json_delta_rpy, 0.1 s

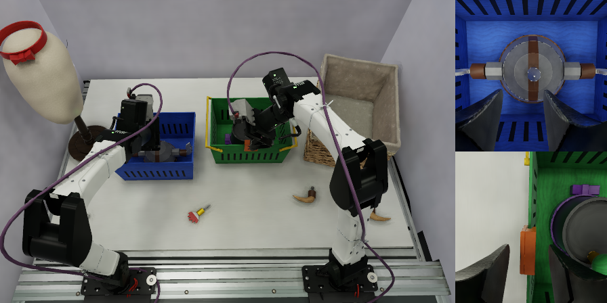R 367 -71 156, 0 64 -76, 100 3 2, 40. L 385 243 132, 69 0 -72, 0 -100 -1, 42. Camera -162 3 941, 53 0 -85, -1 -100 0

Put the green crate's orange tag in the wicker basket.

{"right": {"position": {"x": -0.8, "y": -0.8, "z": -2.0}, "rotation": {"roll": -0.6, "pitch": -0.7, "yaw": -1.3}, "grip": 0.41}, "left": {"position": {"x": 0.1, "y": 0.0, "z": 0.5}, "grip": 0.44}}
